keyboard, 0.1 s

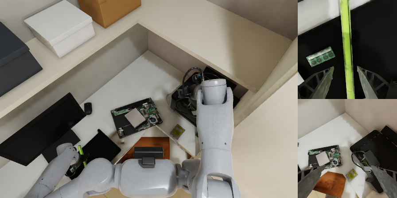R 197 712 459, -10 82 57, 99 1 16, 82. L -404 1197 228, 0 100 2, 91 -1 41, 41. Camera 1260, 1 86 51, 100 -1 0

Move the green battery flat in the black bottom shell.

L> f1
